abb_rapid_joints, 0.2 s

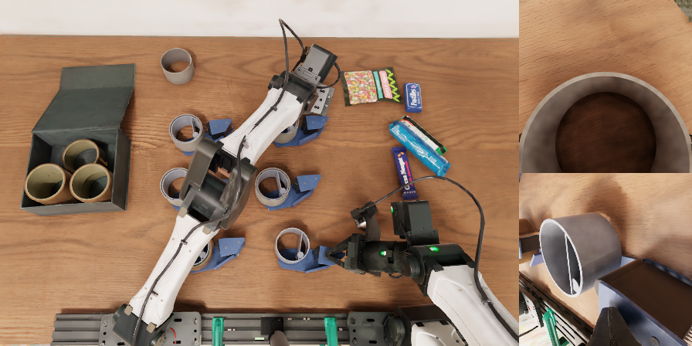R joints 5 62 18 -31 -47 20, 147 -118 64, 10 72 -68, -13 -67 -73, 0. L joints -35 154 136 -37 -8 -11, 552 -93 39, 55 -21 -81, -35 -94 1, 80. Camera 77 38 777, 33 -1 -94, -1 -100 1
T_ROB_R: MoveAbsJ [5.2,62.2,17.5,-31.4,-46.5,19.8], vmax, fine, tool0;
T_ROB_R: g_MoveTo 0.0;
T_ROB_L: MoveAbsJ [-34.7,154.2,136.4,-36.6,-7.5,-10.8], vmax, fine, tool0;
T_ROB_L: g_MoveTo 79.9;

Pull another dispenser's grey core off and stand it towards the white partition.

T_ROB_R: MoveAbsJ [5.0,62.3,16.8,-31.8,-43.0,19.8], vmax, fine, tool0;
T_ROB_R: g_MoveTo 0.1;
T_ROB_L: MoveAbsJ [-33.7,153.8,135.6,-35.5,-8.9,-11.0], vmax, fine, tool0;
T_ROB_L: g_MoveTo 63.1;
